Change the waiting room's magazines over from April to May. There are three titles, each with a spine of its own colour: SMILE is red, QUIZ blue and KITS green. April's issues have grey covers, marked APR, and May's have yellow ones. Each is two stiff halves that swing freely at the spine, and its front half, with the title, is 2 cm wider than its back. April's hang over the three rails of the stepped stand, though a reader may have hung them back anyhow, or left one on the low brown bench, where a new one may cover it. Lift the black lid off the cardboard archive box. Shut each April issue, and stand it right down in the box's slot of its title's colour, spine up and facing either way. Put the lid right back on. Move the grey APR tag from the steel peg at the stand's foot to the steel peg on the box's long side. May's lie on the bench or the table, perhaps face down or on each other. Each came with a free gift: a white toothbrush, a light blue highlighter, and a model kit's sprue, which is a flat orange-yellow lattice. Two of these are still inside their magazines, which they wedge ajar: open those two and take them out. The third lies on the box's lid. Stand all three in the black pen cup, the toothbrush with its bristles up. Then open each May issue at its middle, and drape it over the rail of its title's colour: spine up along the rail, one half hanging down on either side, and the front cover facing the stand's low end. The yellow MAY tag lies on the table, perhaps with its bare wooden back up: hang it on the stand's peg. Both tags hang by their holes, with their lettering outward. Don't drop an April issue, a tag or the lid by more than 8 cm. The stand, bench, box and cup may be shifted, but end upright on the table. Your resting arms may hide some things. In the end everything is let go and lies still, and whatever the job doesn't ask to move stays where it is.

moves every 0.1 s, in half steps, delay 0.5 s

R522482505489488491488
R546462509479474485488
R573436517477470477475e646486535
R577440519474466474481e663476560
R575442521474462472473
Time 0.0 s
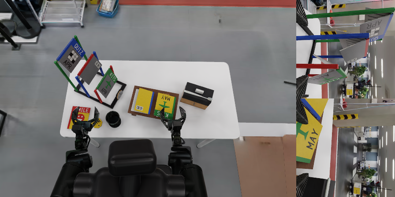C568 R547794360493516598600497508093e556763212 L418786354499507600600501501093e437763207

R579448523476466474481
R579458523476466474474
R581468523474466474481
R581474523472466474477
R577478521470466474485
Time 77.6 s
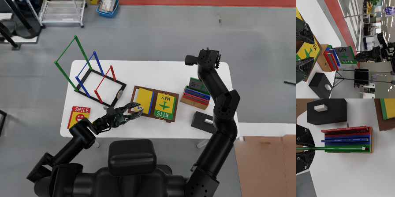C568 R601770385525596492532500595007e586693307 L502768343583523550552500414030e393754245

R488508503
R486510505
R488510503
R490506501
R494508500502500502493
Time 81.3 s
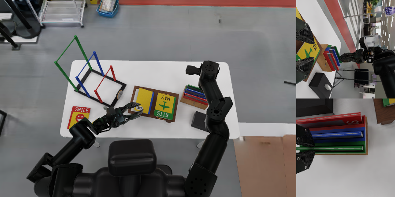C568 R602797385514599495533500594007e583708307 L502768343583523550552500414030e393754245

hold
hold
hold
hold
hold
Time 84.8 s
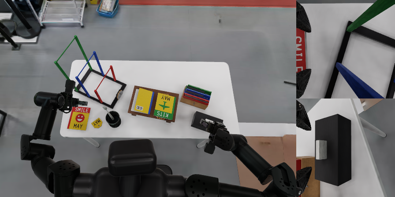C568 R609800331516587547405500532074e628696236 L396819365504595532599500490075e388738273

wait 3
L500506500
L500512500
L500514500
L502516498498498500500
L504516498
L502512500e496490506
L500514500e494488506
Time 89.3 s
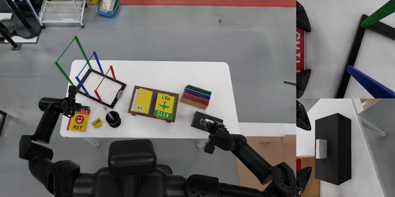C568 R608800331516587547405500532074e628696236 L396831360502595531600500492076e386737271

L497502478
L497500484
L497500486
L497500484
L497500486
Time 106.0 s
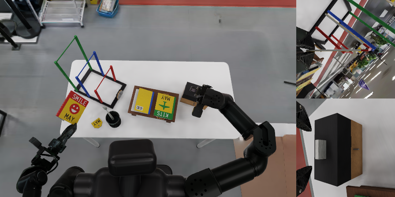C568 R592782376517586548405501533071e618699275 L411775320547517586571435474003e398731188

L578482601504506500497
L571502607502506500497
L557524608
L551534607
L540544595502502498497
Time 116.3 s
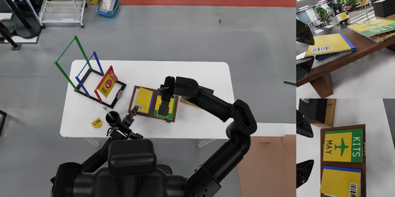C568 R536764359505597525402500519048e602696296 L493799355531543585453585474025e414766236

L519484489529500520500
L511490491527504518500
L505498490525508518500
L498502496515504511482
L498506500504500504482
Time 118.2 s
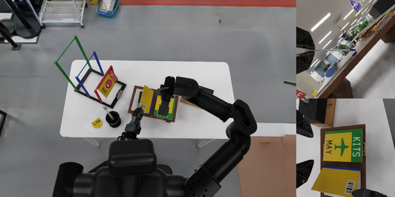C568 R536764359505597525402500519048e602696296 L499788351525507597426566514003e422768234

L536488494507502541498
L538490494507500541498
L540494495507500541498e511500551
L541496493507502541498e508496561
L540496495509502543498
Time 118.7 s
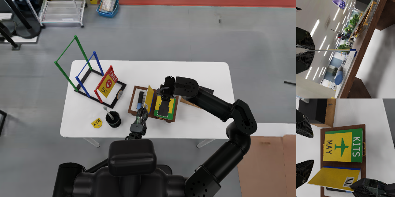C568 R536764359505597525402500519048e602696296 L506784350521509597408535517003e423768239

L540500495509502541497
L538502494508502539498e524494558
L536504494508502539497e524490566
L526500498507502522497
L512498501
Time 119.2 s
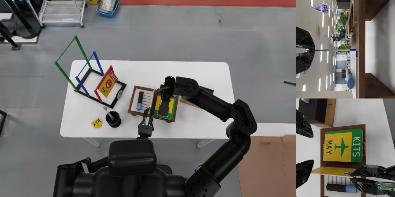C568 R536764359505597525402500519048e602696296 L515783348517510598402497518003e425768249

hold
hold
hold
R464508492
R431516484
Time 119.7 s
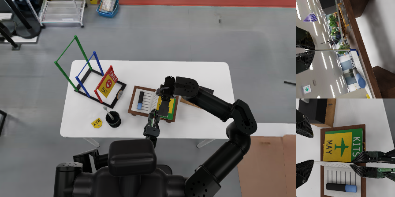C568 R536764359505597525402500519048e602696296 L522784347515510598406469517003e431767259

R402526472496496500500
R396530469494496500500
R392538471494496502500
R395542475494496502500
R401552478494496500500
R405560482494496500500
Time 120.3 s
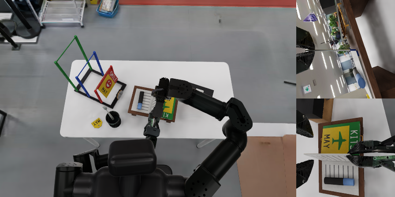C568 R527766358505597525402500520048e597697299 L522784347515510598406469517003e431767259

R429576490490496501500
R452586501488496501500
R503574514490498499500
R539554520494498500500
R535526518
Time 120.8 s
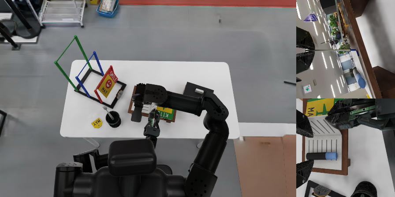C568 R500776352503598521401500516048e580703309 L522784347515509598406469517003e431767259

R514508507
hold
hold
hold
R498524504
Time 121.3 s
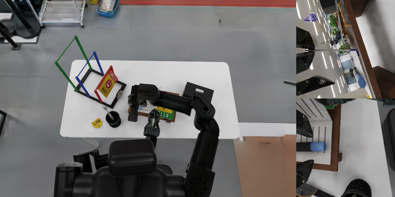C568 R496793354502599514401500513048e571710310 L522784347515509598406469517003e431767259

R496546508
R500554504
R500548502
R502538502
R502534498
R502518498
R500508498
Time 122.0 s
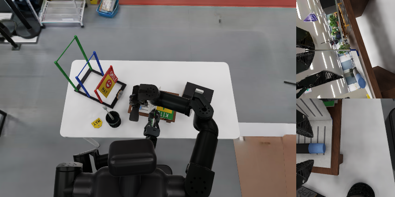C568 R497798355501599515401499513048e570712310 L522784347515509598406469517003e431767259

R500502500498500500466
R500500500498500500466
R500500500500500500475
R498500500500500500490
R498500500500500500490
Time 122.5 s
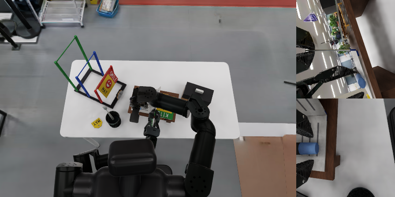C568 R497806356502599514401500513048e568715310 L522784347515509598406469517003e431767259

R498498500500500500490
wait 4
R500472500
R500444500
R502418506500502504490 Le492490528
R508410506500506506490 Le492488534
R524398507495516514490
R534390504489524523490
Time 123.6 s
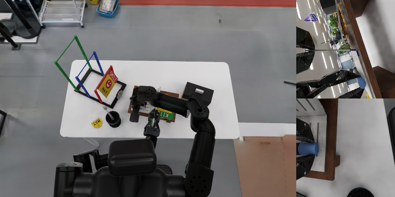C568 R497806355502599513401501513024e568714310 L522784347515509598406469517003e431767259

R552392509484532529490 L498504500
R558398506482536533490 L498504500e495492520
R564414506482538535490e587502451 Le495492522
R564428504482538535490e579508447
R562446500480538535490
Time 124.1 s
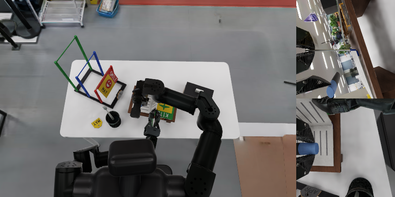C568 R500785354496600507402495521024e577708309 L523783347515509598406469517003e430766263

R562452502480538533490
R564462502480538533490 L480490503495502482497
R564470502480540535490 L463476508492502461498
R566490500478540533490 L445466515491500451498
R566506500478538533490 L441462516489500447498
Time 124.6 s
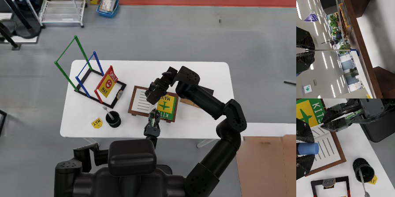C568 R514763354466594495420474554024e598705298 L523784347515509598406469517003e429765265

R564524500480536531490 L435462518489500447498
R562536500480534527490 L435464520489502447498
R536528498487518513490 L433466522489502449498
R516514499496504502490 L431466522489502449498
L431468522489502449498
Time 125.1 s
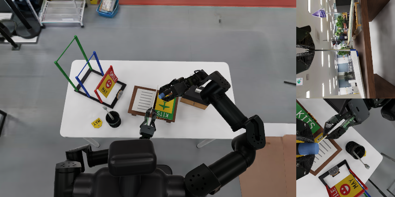C568 R529754354436577495454467582024e612706283 L516779348520510597402497521003e420764262

L431470520489502449498
L433472520487504449498
L435474522487504449498
L436472522489504449498
L439474520487504451498
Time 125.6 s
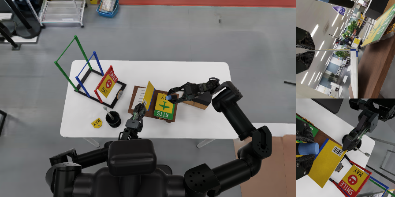C568 R538759354425566500474471592024e617708275 L501771352529510595414546522003e405760255

L441474520487504451497
L444472523487506451497
L447474521485506451497
L449470521487506451497
L455470521485506453497
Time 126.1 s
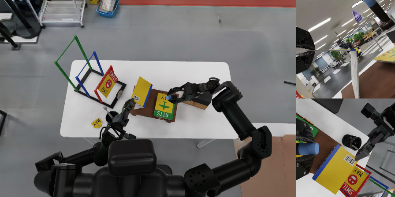C568 R538759354425566500474471592024e617708275 L486767357538507592447583516003e393753250

L456472523485506453497
L461466522485508453497e479474489
L460472524483508455497
L460468524483506453497
L464470524483506455498
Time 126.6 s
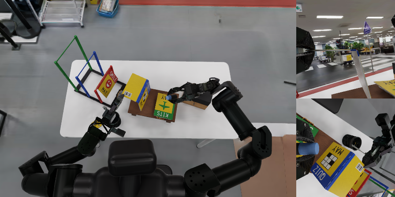C568 R538759354425566500474471592024e617708275 L473763361546502589492600502003e383744247

L469466522481506455497
L469464522479506455498
L464460526479508457498
L458458529479506457497
L421456539492500475498
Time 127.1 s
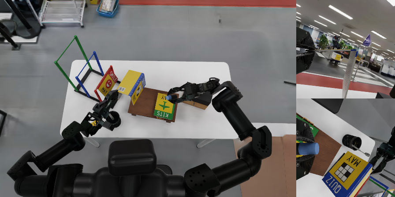C568 R538759354425566500474471592024e617708275 L466758365553497585535592482003e378738245

L393458545500496494498
L373464550502492500498
L377462548504492500498e492484500
L377464548504490500498e498494504
L375464548502490498498
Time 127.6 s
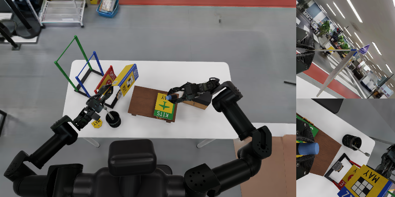C568 R538759354425566500474471592024e617708275 L457751371556493582565565461003e377736246

L377464546502492498498
L375458548504492498498
L391460543504492498498
L405464538504492500498
L449472521504496500498
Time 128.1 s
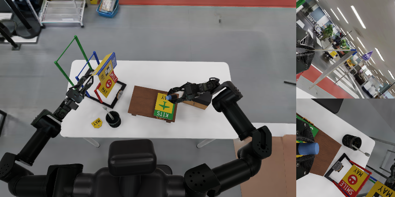C568 R538759354425566500474471592024e617708275 L428745382552493585568563463003e374731247

L479478509
L498484502
L498486500
L498488500
L496488500
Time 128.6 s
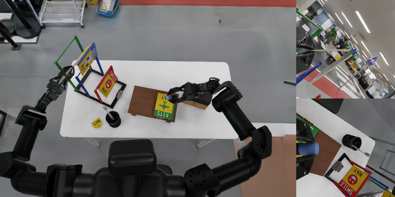C568 R538759354425566500474471592024e617708275 L403740391548494588570563466003e374730252

L496488500
L498488500
L498488500
L496488500
L496488500
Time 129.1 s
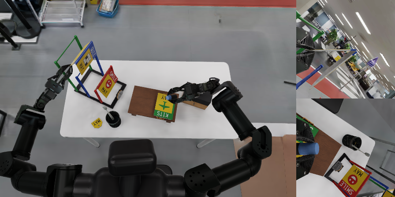C568 R538759354425566500474471592024e617708275 L402739392548493588570563467003e374730253

L496488500
L496488500
L496488502
L498492500
L500494500
L500496500
L500496500
L500496500
L500496500
L500496500
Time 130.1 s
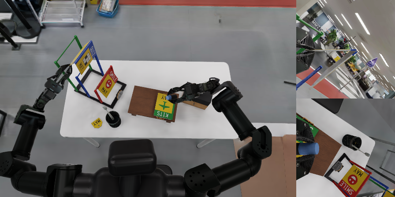C568 R538759354425566500474471592024e617708275 L402738392547493588570563467003e375730253

L500496500
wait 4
R462504496496508508490 L494518496500498498497
R427506489491516515490 L489536489
R395512475487520519490 L488562493498498498497
R379516472485522523490 L494570500496500496497
R372518466482522525490 L500576502496500494497
R372518468483522523490 L500572502496500494497
R372518468483522523490 L502566502494500494497
R370516466482522525490e465568512 L500558502494500494497
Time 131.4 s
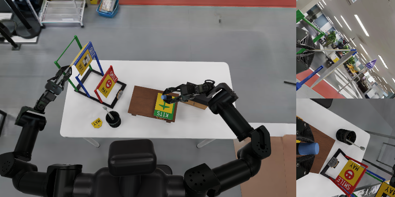C568 R528759354420560505485472595024e617709275 L401741391547490588571563469003e376733253

R372518466482522525490e457578509 L502550502494500494497
R370512468484524527490 L502548502494500494497
R372512470484524525490 L504544502497502492497
R372514468482522525490 L502544502495500492497
R388514469485518521490 L502544502495500492497
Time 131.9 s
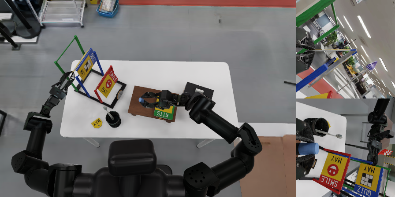C568 R496763350412543518513485598024e612718277 L400757391546490588575558468003e383742257

R405514474485516519490 L502542500495502492497
R449510485491508509490e457546487 L504530502496500496497
R483508489e485522489 L502510504
R502500504 L504504502
L504506500
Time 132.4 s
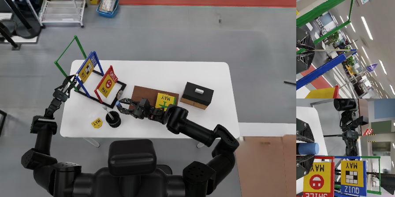C568 R464765345410526535537504593024e598737280 L399767391545489589579551466003e390747262

L504506500
L504506500
L506506500
L506506498
L506506498
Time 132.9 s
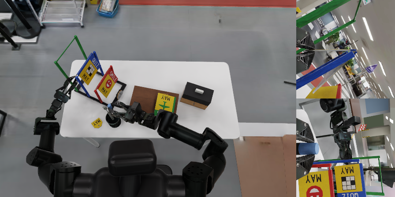C568 R455767342410523538541511590024e590745279 L399771391545489589580549466003e393748265

L504508498
L502508500
L504508500
L504506500
L506506500
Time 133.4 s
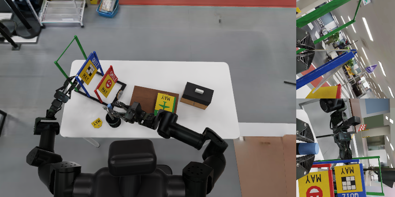C568 R455767342410523538541511591024e590745279 L399771391544489589580549466003e394748265

L506506500
L504506500
L504506500
L504506500
L504506500
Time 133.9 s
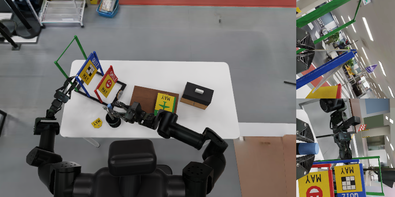C568 R455767342410523538541511591024e590745279 L399771391545489589580549466003e393748265

L504506500
L504506500
L504506500
L502504500
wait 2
L502502498498500500518
L502502498498500500518
L502502498500500500514
L500504498500500500506
hold
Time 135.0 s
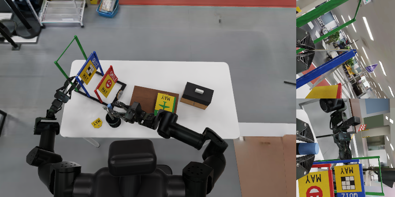C568 R455767342410523538541511591024e590745279 L399771391545490589580549465003e393748265

hold
hold
hold
L499504490
L493506480
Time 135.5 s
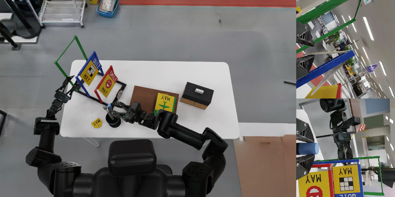C568 R455767342410523538541511591024e590745279 L399771391545490589580549465020e393748264

L483508459
L473508446
L466508440
L464508438
L476504462
L489502487
L496494500
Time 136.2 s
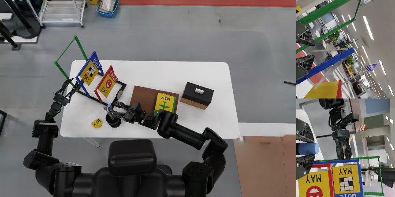C568 R455767342410523538541511591024e590745279 L398773386545490589580549465020e391748260

L494494500
L494494500
L494494500
L496494500
L496494500
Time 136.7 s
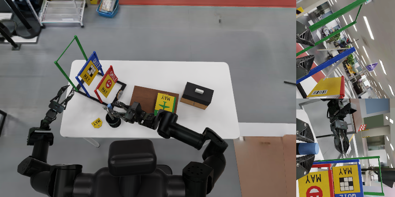C568 R455767342410523538541511591024e590745279 L394774376545491589580548464020e388748253

L496498500
L496498502
L496498502
L496498502
L496496502
L498496502
L498496502
L496496502
L496496502
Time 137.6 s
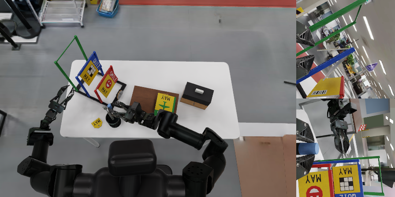C568 R455767342410523538541511591024e590745279 L393774376545490589580549465020e388748253

L496496502
L496496502
L496496502
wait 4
R500524502
R500550502
R500570496
R500570494
R500568496
R500568496
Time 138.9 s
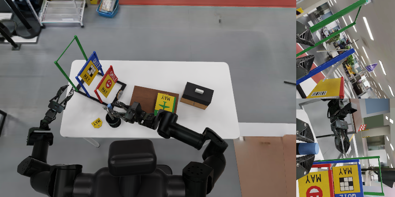C568 R455767343410522538541510591024e590746278 L393774376545490589580549465020e388748253

R500568494
R500568494
R500544496e483518483
R500518496e493512488
hold
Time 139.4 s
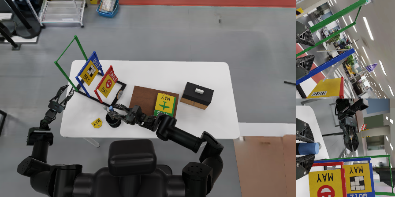C568 R455781344410522538541510591024e587750276 L393774376545490589580549465020e388748253

hold
hold
hold
hold
R498506498
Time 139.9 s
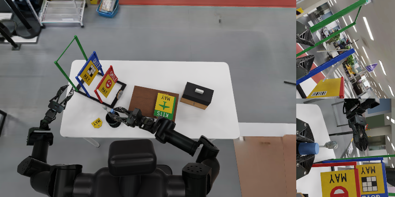C568 R455792343410523538541510591024e583753273 L393774376545490589580549465020e388748253

R498512498498500502490
R500512500
R502514500
R500514500
R500512500
R500514498
R500516498
R498514496
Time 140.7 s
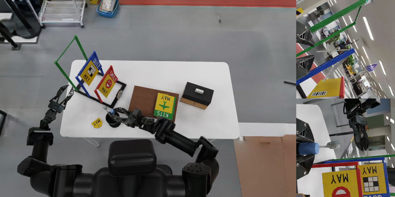C568 R455793343410522538541511590024e583754272 L393774376545490589580549465020e388748253

R498514498
R498516498
R500514496
R500514496
R500516498
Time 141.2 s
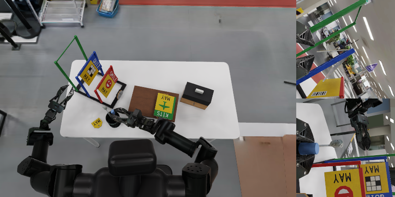C568 R455796343410522538541512590024e581755272 L393774376545490589580549465020e388748253

R500514498
R500508498498500500517
R498504498500500500517
R498504498500500500514
R500504498500500500506
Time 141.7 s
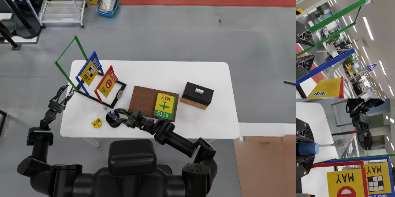C568 R455798343410522538541511590024e580755271 L393774376545490589580549465020e388748253

R500504498
R500504498
R500504498
R500504498
hold
